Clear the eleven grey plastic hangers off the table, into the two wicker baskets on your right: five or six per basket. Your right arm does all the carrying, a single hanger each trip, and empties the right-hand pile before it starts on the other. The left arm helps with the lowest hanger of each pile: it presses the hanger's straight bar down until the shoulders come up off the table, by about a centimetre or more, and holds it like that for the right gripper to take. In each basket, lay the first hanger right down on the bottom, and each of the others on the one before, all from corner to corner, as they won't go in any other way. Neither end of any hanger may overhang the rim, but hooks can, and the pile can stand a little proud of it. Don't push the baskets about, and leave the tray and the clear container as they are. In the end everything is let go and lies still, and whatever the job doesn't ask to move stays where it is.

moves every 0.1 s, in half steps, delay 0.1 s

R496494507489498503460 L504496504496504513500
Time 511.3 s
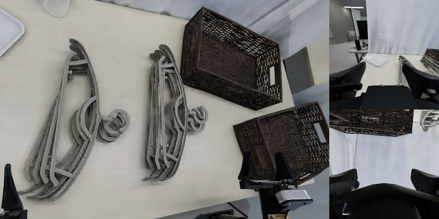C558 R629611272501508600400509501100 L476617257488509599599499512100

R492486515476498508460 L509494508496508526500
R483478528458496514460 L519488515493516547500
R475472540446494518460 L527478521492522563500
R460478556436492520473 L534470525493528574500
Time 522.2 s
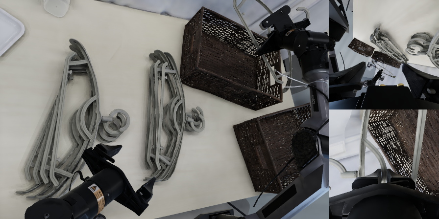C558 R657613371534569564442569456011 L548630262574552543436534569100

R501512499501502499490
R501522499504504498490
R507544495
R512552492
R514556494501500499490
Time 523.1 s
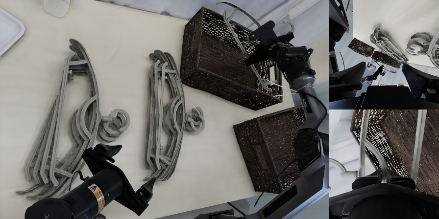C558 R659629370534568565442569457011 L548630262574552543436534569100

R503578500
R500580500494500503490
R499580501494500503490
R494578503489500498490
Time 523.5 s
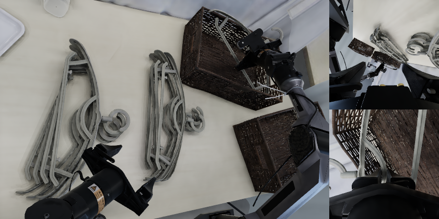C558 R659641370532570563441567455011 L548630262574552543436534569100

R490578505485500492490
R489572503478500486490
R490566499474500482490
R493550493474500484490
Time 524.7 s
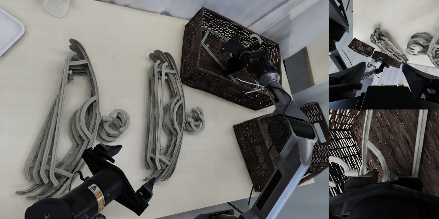C558 R658658371539577550449564443025 L548630262574552543436534569100

R499500499
hold
hold
hold
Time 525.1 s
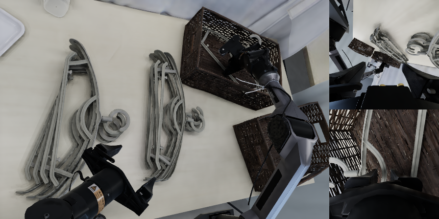C558 R658658370540577550449563442025 L548630262574552543436534569100

R491478489
R482456478
R482412475
R485376481
R491350483
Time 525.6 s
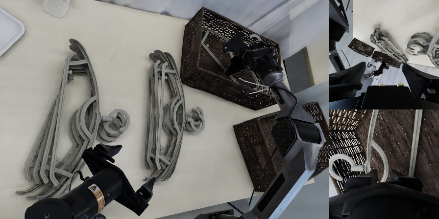C558 R656650368540577549449563442025 L548630262574552543436534569100

R492338488
R454378464500510521500
R413424441498520541500
R377480422493530558500
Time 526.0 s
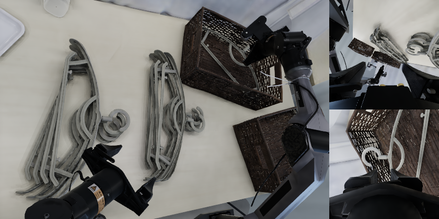C558 R652626365538579549445562444025 L548630262574552543436534569100

R360514414491536567500
R362530405485540567500
R367534399482542565500
R374530392478544558500
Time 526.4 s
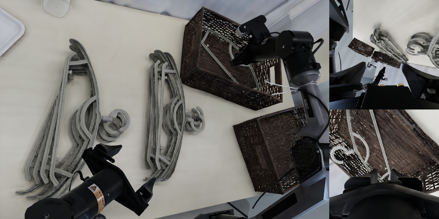C558 R630626350518591539419535454025 L548630262574552543436534569100

R378530387475544555500
R385532383471544550500
R390536380468546547500
R397542375464546543500
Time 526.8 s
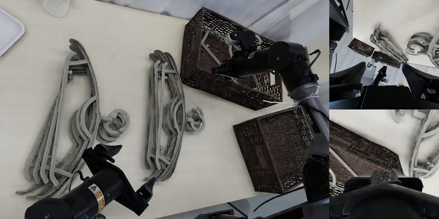C558 R611630331499597523404505473025 L548630262574552543436534569100

R403546372462546539500
R413554381463542532500
R421560394467538527500
R443560435480528517500
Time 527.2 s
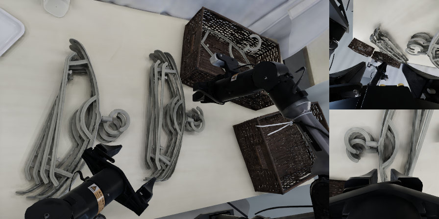C558 R596638310484599504401484497025 L548630262574552543436534569100

R460556470489518512500
R478536494497510506500
R490522502500506503500
R496514502
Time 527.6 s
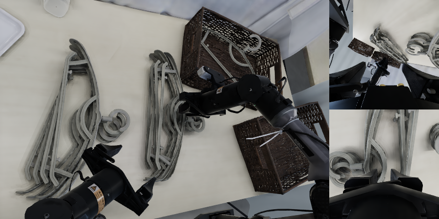C558 R590645303479598500403479506025 L548630262574552543436534569100

R497510500
R497510500
R500510500
R500508500
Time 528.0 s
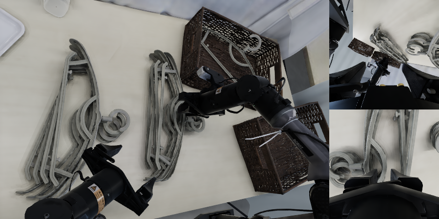C558 R589646304479598500403479507025 L548630262574552543436534569100

R500506500
hold
hold
hold
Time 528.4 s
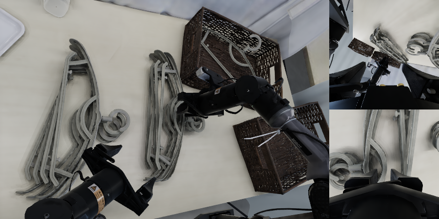C558 R589647304478598500403478508025 L548630262574552543436534569100

hold
R497510500
R494522500
R493530502
R492532500
R490526502
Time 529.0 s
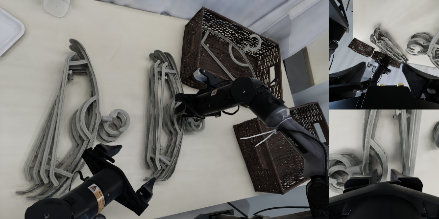C558 R589650304478598500403479509025 L548630262574552543436534569100

R492522500
R493516502
R494514500
R497508500
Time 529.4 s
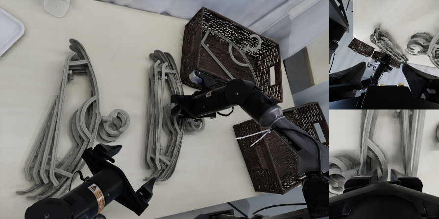C558 R588654304478598500403478510025 L548630262574552543436534569100

R497504500
hold
hold
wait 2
R499498499501496501475
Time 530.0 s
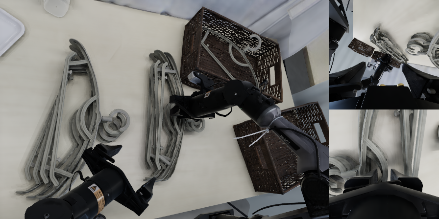C558 R588655304478598500403478510025 L548630262574552543436534569100

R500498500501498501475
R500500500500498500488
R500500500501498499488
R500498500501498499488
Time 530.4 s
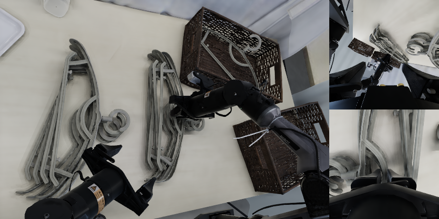C558 R587655304478598500403478509013 L548630262574552543436534569100

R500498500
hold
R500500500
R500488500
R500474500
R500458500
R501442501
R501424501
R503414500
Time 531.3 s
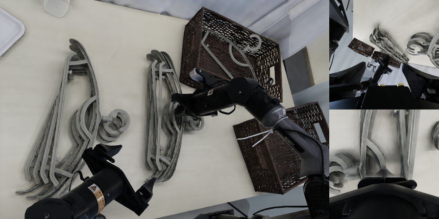C558 R587649304478597501403478507000 L548630262574552543436534569100

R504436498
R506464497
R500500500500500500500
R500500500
